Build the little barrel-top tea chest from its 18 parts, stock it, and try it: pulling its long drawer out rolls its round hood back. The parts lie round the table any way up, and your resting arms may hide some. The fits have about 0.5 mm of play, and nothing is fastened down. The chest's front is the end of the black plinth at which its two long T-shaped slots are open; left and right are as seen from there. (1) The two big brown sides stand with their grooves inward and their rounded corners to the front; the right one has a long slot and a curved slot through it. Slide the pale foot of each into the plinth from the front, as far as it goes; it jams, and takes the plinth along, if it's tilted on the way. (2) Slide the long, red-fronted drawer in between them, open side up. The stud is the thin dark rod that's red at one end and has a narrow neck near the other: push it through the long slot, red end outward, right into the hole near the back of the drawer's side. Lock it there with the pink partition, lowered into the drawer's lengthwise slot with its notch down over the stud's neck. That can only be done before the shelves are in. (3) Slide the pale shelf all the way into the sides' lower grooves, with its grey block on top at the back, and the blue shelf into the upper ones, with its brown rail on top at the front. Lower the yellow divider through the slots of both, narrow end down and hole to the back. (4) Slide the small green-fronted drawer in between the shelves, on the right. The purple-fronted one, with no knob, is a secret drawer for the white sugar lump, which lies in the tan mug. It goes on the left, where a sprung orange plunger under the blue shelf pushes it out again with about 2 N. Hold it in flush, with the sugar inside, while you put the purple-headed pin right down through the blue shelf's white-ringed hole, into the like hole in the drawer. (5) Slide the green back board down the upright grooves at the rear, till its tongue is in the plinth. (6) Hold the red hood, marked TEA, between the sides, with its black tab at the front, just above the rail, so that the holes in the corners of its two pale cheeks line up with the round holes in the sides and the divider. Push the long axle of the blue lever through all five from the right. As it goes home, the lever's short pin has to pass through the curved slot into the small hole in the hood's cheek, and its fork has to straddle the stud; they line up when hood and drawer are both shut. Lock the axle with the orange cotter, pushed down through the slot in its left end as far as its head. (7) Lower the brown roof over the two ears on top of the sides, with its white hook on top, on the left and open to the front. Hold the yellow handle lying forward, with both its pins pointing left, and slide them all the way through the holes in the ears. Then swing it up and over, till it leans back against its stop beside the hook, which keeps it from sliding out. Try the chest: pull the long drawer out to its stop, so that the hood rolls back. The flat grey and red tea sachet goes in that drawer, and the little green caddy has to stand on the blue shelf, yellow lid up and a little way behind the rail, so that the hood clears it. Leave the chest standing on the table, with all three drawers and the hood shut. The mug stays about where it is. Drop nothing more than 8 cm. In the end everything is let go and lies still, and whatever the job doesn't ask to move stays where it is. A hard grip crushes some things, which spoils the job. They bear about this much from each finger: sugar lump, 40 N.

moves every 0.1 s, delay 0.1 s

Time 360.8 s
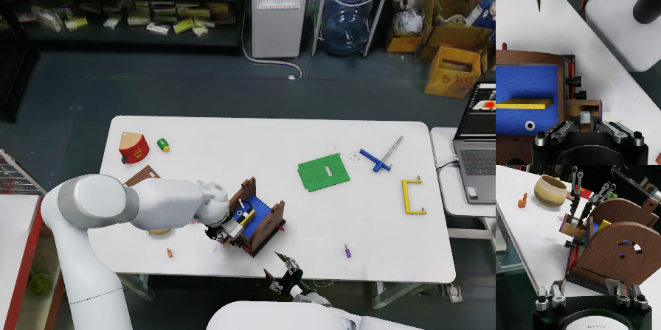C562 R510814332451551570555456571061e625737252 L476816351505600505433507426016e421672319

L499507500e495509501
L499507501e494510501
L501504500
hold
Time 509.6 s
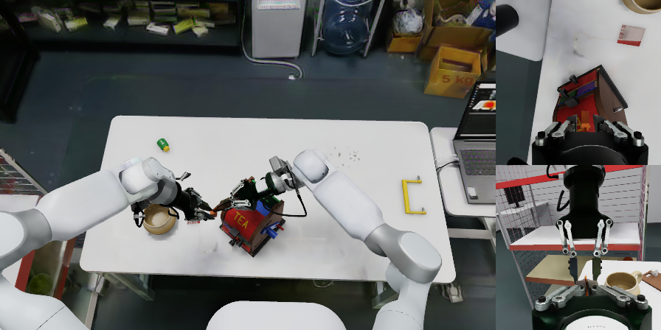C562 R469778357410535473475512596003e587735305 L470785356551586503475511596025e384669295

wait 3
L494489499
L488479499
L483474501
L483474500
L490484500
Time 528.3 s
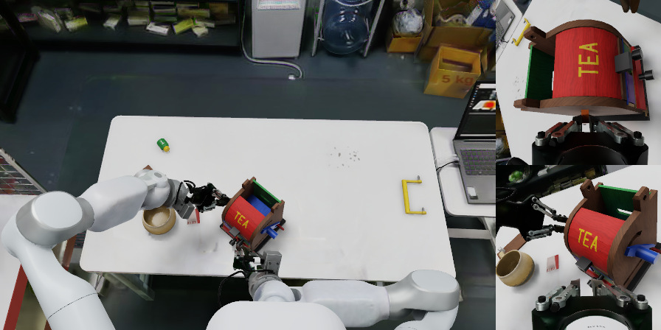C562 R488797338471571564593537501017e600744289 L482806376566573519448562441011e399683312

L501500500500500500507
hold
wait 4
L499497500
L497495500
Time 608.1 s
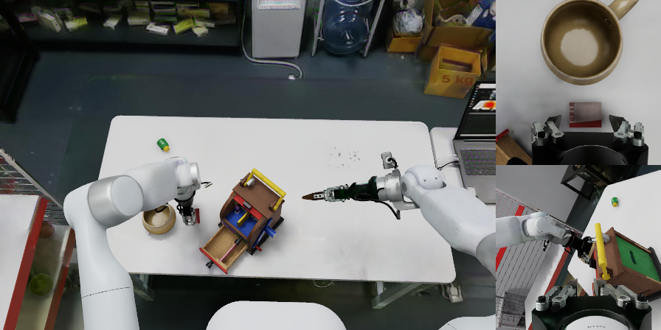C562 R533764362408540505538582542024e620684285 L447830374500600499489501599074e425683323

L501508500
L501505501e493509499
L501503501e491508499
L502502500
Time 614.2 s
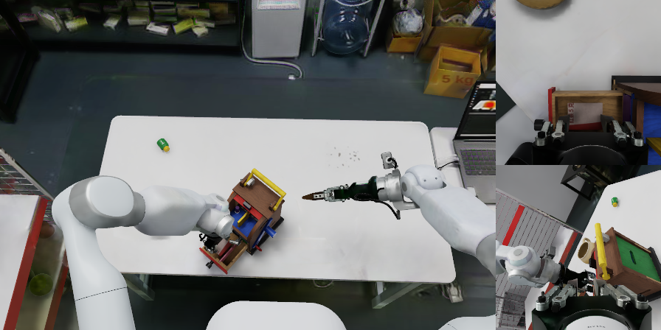C562 R533764362408540505538582542024e620684285 L473826345502600501566498575047e422679321

L499505501
L499506502
L499506501
L498504501
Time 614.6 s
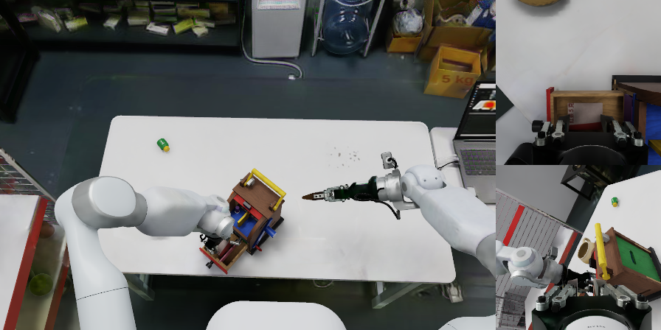C562 R533764362408540505538582542024e620684285 L474828345502600501566498575047e423680322

L498502501
L498501502
hold
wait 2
L500500500500500500514
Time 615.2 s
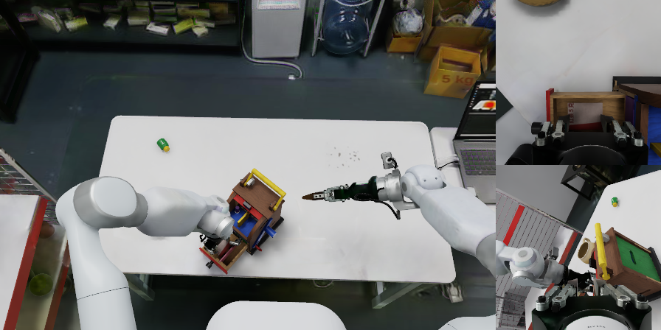C562 R533764362408540505538582542024e620684285 L473829346502600501566498576047e423681322

L500500500500500500510
L500500500500500500508
hold
hold
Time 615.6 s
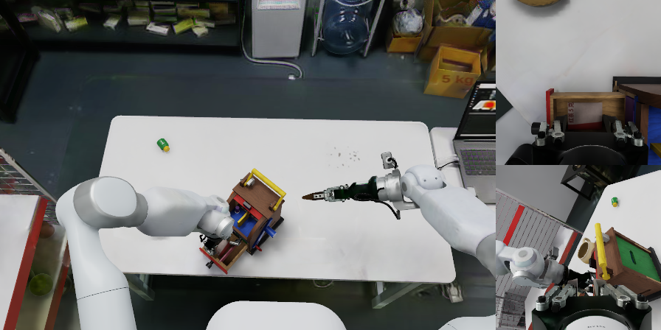C562 R533764362408540505538582542024e620684285 L473829346502600501566498576056e423680322

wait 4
L500497500
L500494500
L500489500
L500486500
L500479500
L501473500
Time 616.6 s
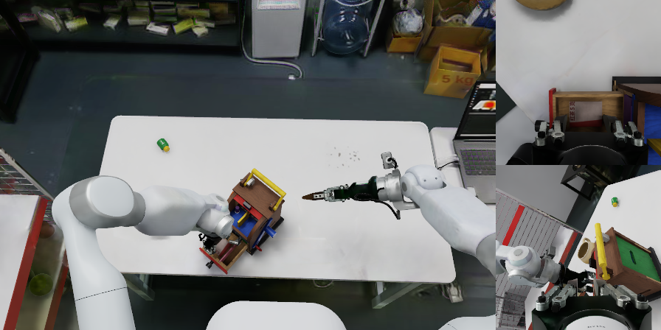C562 R533764362408540505538582542024e620684285 L472824345501600501566498575056e422676321

L501471502
L501471502
L502482501
L503492501
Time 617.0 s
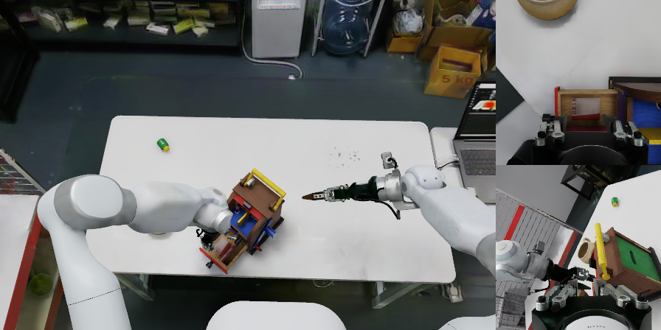C562 R533764362408540505538582542024e620684285 L472815346501600501566498576056e420670318

L501498499
L501498499
L501498500
hold
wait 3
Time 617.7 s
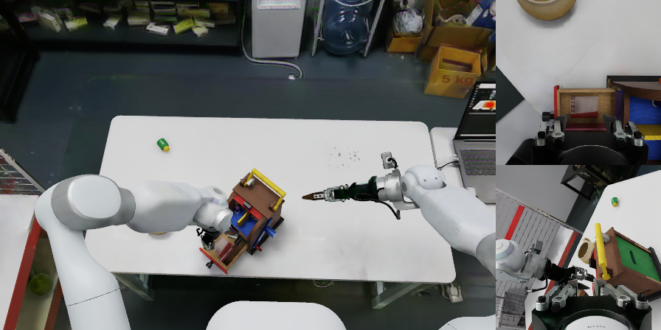C562 R533764362408540505538582542024e620684285 L473814345502600501566498575056e419669318

hold
L488494507505502504484
L476488514509503509484
L475487512508503509489
L476490515508504508500
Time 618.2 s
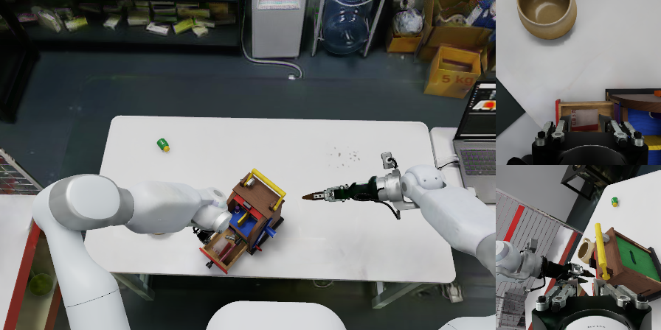C562 R533764362408540505538582542024e620684285 L466810350494599511568496573041e421665316

L473491520509504509500
L474492518509503509500
L476495521508503508500
L476498524508504508500e520493502
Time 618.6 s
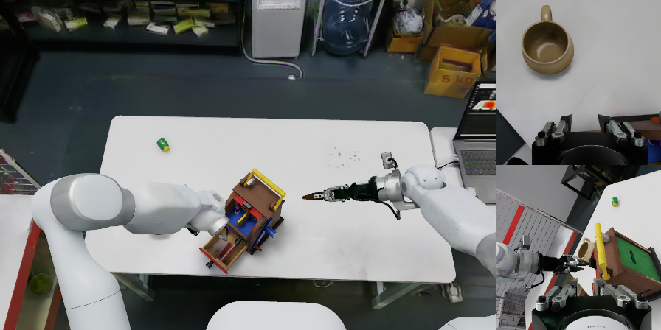C562 R533764362408540505538582542024e620684285 L458807358484596523572495570041e423661315

L475498529509503509500e524494504
L482498518505502507500
L485502519504502505500
L482504527506502506500
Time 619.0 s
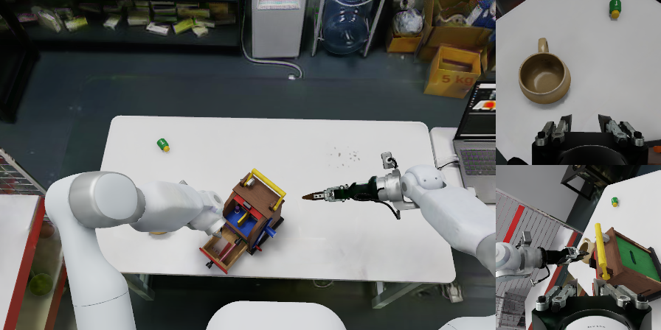C562 R533764362408540505538582542024e620684285 L450806368476591534575495566041e430660317

L479506531507502507500
L486505520504502505500e518505505
L487507520504502505500e519507506
L484507528505502506500
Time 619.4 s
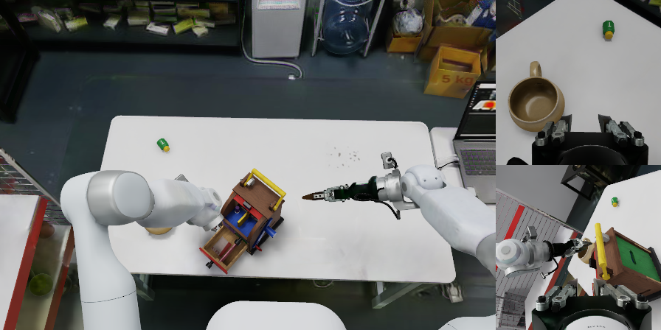C562 R533764362408540505538582542024e620684285 L445808378471587541577495564041e435662318

L482510532506502506500
L488507521504502504500
L489509520503501504500
L487510528504502505500e517518507
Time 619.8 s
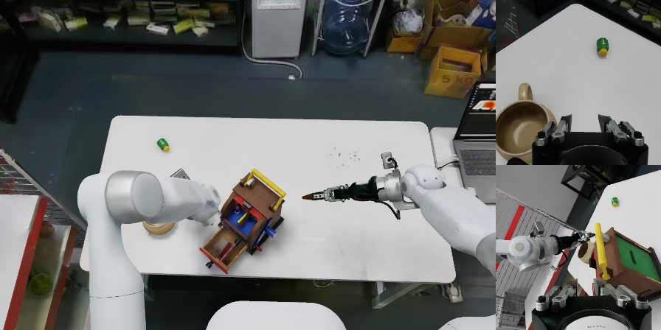C562 R533764362408540505538582542024e620684285 L440810388467581548579496561041e439668321

L484512532505502505500e518522508
L488508521504501504500
L489508521503501504500
L489511528504502505500
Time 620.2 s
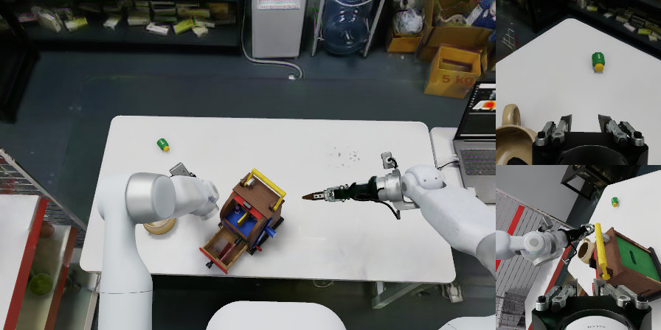C562 R533764362408540505538582542024e620684285 L435813399464576553580496560041e444675323

L486512533505502505500
L490510520503501503500
L491509521503502503500e511520503
L490511529504502505500e514527504
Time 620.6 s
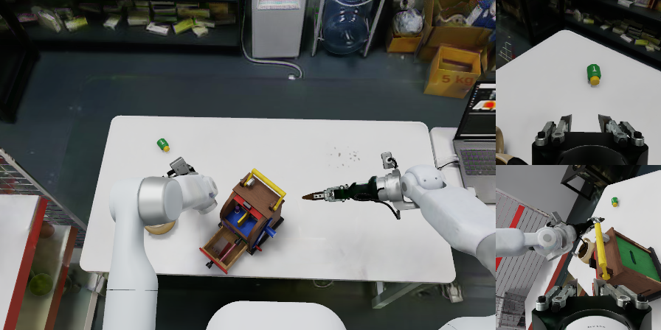C562 R533764362408540505538582542024e620684285 L431817411461571559582497558041e447685325

L487512531504502506500
L491510521503502503500
L492508518502501503500
L493507517502501503500
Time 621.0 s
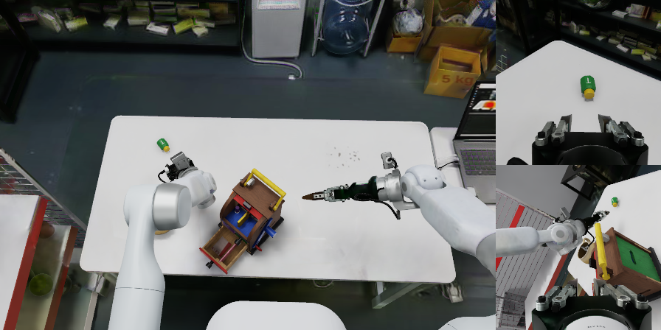C562 R533764362408540505538582542024e620684285 L428821421459566563583499556041e450694326

L494506516503501502500
L495506513502501502500
L496506510
L497505508501501502500
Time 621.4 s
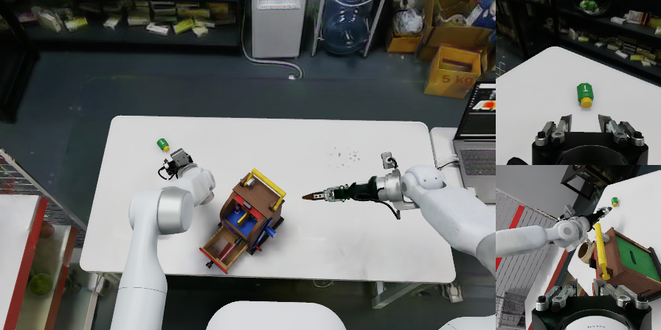C562 R533764362408540505538582542024e620684285 L426822427458563565583499555041e450700326

L498504507
L498504506
L497503506501501501500
L497503506
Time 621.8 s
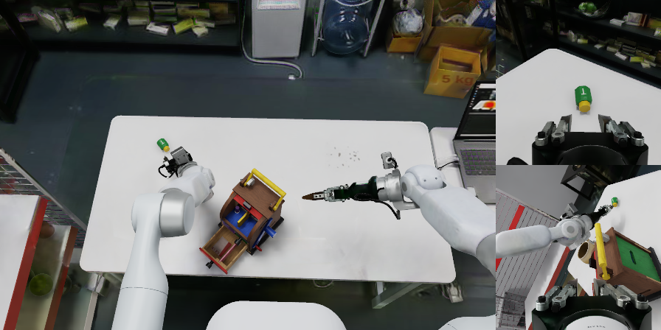C562 R533764362408540505538582542024e620684285 L425823430457562566584499555041e450704326

L498504503
L498502502
L498502500
L499502499
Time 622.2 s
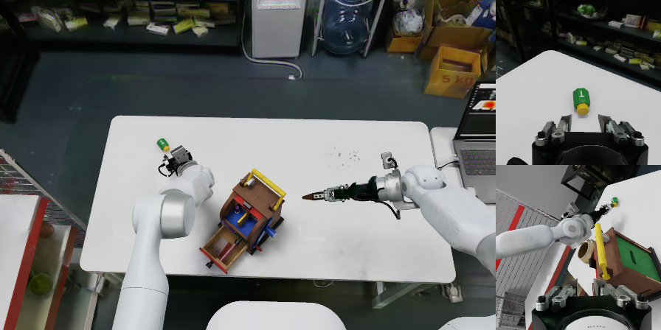C562 R533764362408540505538582542024e620684285 L425824431458561567584499554041e450705326

L499502499
L499502499
hold
hold
hold
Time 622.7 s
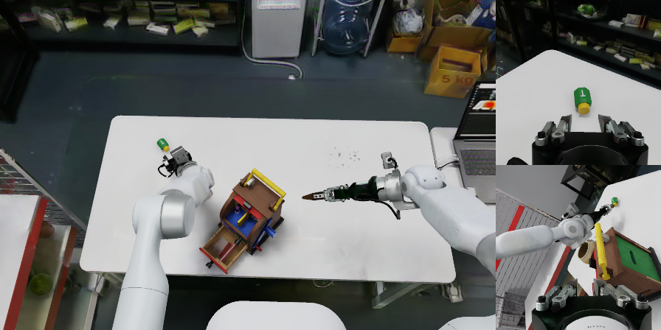C562 R533764362408540505538582542024e620684285 L425824431457561566584499554041e450706326

hold
L496506506
L492511511
L489512512501500501500
L491509510
L494507508e505517497
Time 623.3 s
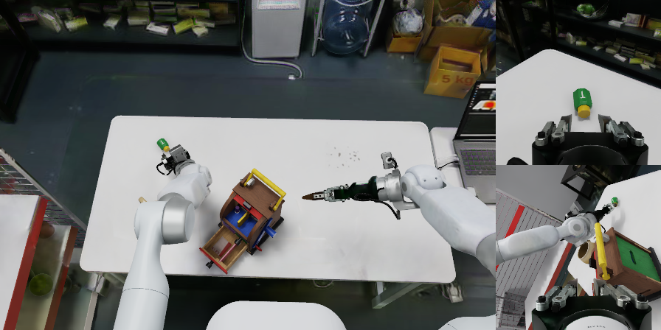C562 R533764362408540505538582542024e620684285 L422828434458561567584500554041e449713325

L495504505e505510498
L497502506
L498504505
L497503504
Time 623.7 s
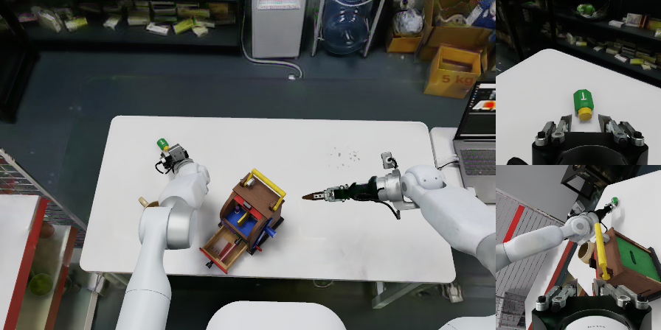C562 R533764362408540505538582542024e620684285 L421830437458561567584500554041e450719324

L496503504
L495504504
L496503503
L497502501
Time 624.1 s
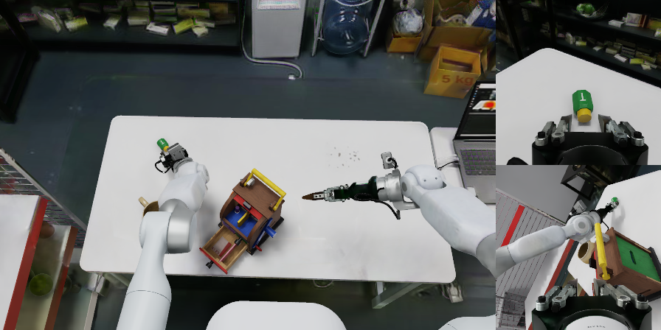C562 R533764362408540505538582542024e620684285 L419832438457561567584500554041e449722323

hold
L499500500500501500460
L499500500500501500460
L498499500500500500473e504499500
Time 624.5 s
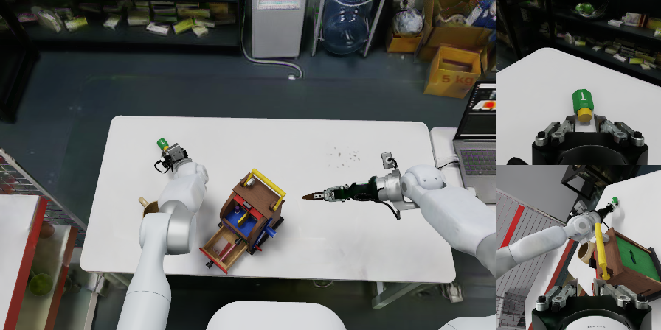C562 R533764362408540505538582542024e620684285 L419832438458561567585500553021e449723323

L500498501500500500480e505500500
L502498502500501501480
L501499501500500500480
hold
